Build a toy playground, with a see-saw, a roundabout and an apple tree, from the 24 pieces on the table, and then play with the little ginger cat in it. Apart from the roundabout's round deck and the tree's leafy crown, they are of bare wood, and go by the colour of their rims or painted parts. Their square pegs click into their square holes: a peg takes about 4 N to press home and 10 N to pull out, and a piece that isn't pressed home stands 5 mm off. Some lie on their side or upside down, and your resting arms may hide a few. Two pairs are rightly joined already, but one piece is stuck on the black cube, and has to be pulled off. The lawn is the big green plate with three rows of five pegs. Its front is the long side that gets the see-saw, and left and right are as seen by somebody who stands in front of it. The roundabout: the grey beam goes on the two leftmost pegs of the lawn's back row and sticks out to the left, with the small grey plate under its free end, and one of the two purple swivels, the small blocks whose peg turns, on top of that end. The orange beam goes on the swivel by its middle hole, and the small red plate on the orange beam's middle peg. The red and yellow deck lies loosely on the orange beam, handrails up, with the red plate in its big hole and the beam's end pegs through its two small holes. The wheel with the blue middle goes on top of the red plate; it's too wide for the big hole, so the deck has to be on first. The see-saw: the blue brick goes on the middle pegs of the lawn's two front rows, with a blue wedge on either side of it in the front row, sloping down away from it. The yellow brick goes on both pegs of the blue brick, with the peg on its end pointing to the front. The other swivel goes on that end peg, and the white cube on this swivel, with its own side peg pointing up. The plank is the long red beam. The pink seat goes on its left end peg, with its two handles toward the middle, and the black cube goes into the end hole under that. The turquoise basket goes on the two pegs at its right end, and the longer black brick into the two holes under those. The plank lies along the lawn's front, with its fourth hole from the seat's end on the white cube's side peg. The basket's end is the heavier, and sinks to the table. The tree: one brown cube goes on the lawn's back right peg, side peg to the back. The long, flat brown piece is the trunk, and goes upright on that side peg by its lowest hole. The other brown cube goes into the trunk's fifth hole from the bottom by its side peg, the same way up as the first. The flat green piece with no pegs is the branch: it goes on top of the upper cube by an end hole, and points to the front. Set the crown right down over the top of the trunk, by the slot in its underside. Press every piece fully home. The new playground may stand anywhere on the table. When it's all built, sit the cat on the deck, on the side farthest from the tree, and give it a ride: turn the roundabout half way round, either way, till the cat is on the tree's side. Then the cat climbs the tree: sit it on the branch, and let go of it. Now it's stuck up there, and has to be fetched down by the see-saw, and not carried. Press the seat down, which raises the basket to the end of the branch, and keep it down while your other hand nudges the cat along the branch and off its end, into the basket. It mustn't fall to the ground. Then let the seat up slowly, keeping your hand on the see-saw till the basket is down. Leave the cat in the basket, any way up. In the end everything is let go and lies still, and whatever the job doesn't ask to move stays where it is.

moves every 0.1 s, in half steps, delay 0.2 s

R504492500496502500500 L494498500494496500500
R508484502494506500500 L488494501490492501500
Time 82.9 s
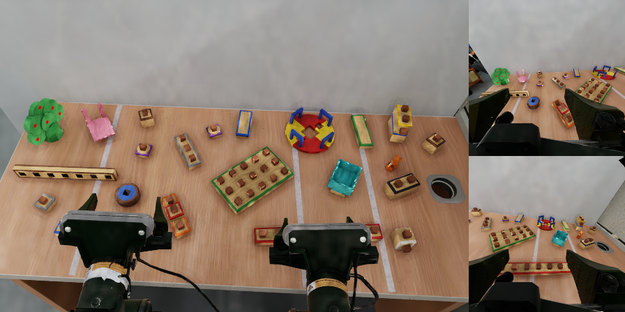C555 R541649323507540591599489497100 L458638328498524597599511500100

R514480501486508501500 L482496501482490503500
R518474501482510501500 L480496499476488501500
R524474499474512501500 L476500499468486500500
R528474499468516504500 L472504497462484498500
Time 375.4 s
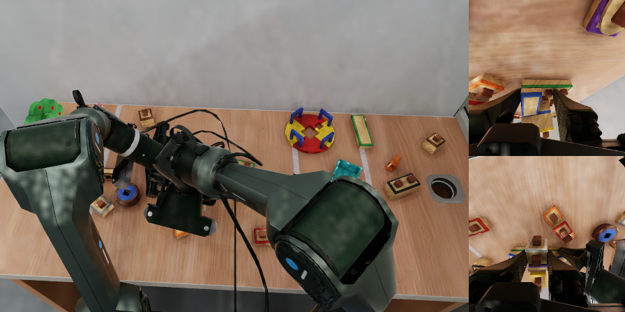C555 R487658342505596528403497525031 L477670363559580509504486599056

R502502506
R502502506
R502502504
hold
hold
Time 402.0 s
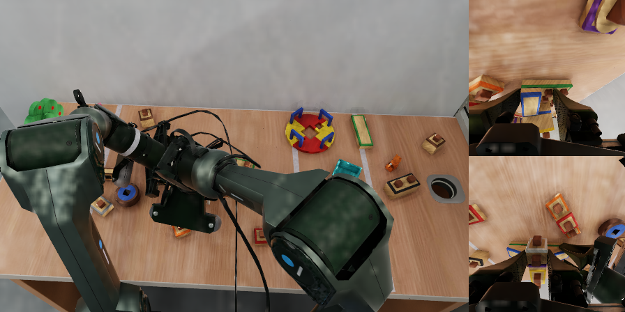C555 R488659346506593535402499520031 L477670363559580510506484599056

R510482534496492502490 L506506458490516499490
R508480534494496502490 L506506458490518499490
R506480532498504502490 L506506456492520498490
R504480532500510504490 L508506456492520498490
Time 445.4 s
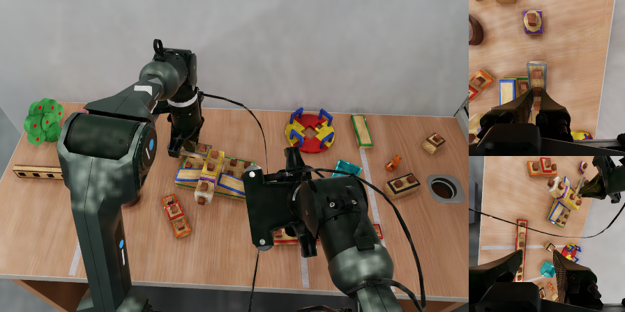C555 R528642330492588546485453587052 L480662375502600500524499597013

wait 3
L502504498498500502490
L504504498
L506508498
L506512498
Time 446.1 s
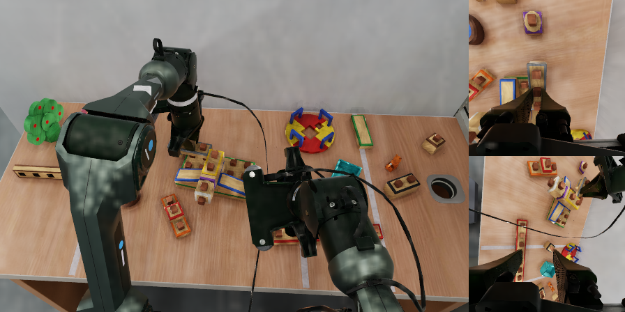C555 R528642330492588546485453587052 L481662375502600500524499597013

L504512500
L502512500
L498512500
L498512500
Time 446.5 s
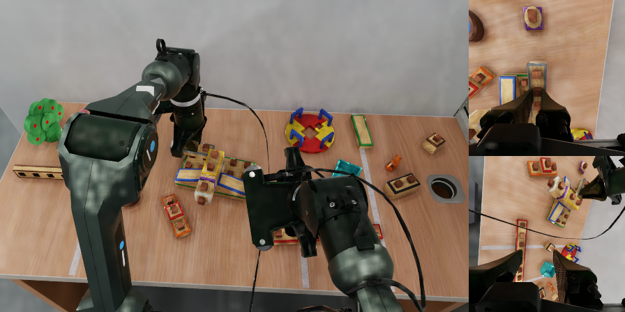C555 R528642330492588546485453587052 L482662375502600500524499597013

L498512500
L498512500
L498512500
L498510498
L498506498
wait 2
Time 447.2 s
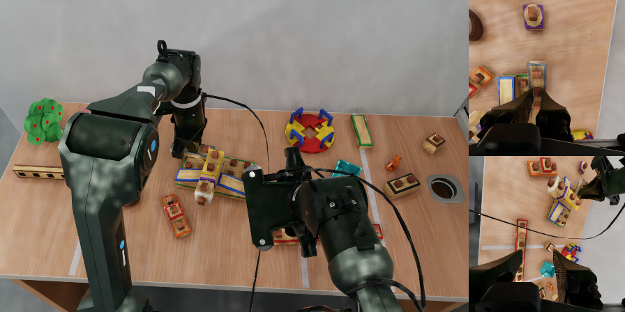C555 R528642330492588546485453587052 L482663375502600500524500597013

hold
L496502502
L494504502
L494502502
L496502502
L496504500
L496506500
L496508502
L498510502
L498512502
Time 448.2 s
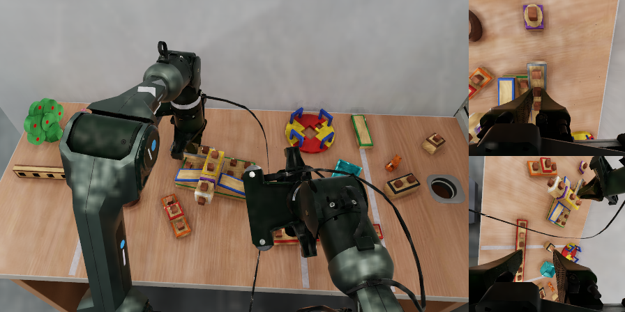C555 R528642330492588546485453587052 L482664374501600499524501597013

L498516502
L498514502
L498514502
L498514502
L498514502
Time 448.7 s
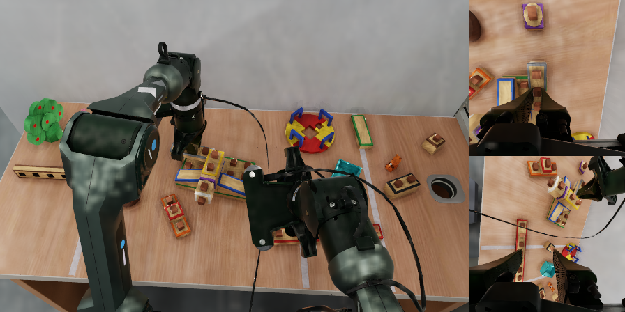C555 R528642330492588546485453587052 L482664375501600500525500597013

L498510498
L498504500
L498504498
hold
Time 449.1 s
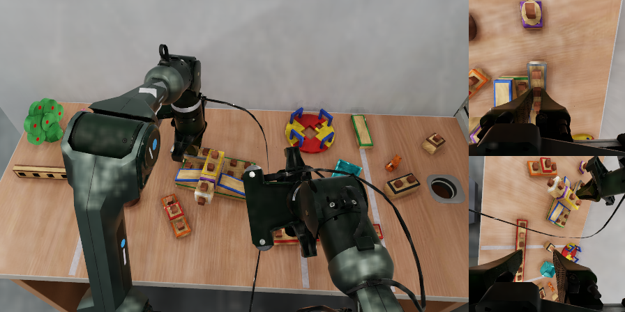C555 R528642330492588546485453587052 L482666375501600500524500597013

hold
L498512496496498500490
L496522492494500502490
L495530490492500502490
L493538486490500505490
L493538484490500505490
L493538484488500505490
L493534484490500505490
L493530484490500505490
L493530486490500505490
